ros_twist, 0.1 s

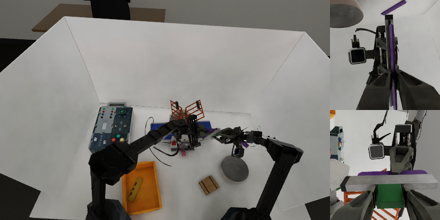R 381 -195 235, -10 97 22, -15 -24 96, 32. L 370 -144 263, 20 -84 -50, 97 10 21, 1. Camera -73 63 980, 62 1 -78, 5 -100 3

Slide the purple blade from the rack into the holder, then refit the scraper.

right_twist: {linear: {x: 0.000, y: -0.002, z: -0.004}, angular: {x: 0.00, y: 0.00, z: 0.00}}
right_gripper: {position: 0.000}
left_twist: {linear: {x: 0.007, y: 0.011, z: -0.043}, angular: {x: 0.00, y: 0.00, z: 0.00}}
left_gripper: {position: 0.000}
